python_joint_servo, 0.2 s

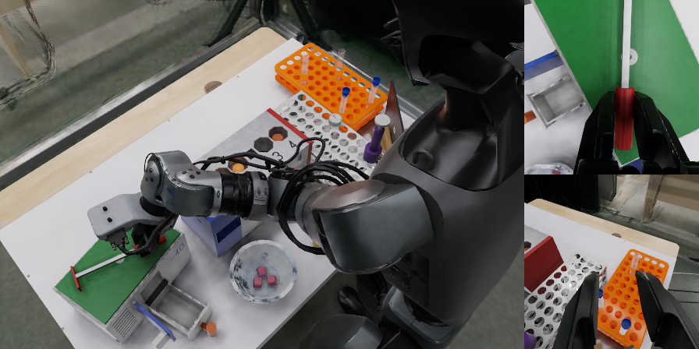R joints 17 -57 -29 -20 52 19 40, 259 -250 243, 79 49 -38, 52 -86 -2, 30. L joints -58 -6 63 -8 -25 68 74, 273 292 116, 9 45 -89, 97 -23 -2, 14. Camera -75 345 773, 41 -36 -84, -66 -75 0
right.servo_j([0.298, -0.996, -0.513, -0.342, 0.916, 0.332, 0.693])
right.gripper.move(0.030)
left.servo_j([-1.013, -0.102, 1.092, -0.132, -0.430, 1.183, 1.295])
left.gripper.move(0.014)

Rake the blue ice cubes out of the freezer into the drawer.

left.servo_j([-1.069, -0.090, 1.113, -0.267, -0.461, 1.342, 1.370])
left.gripper.move(0.000)
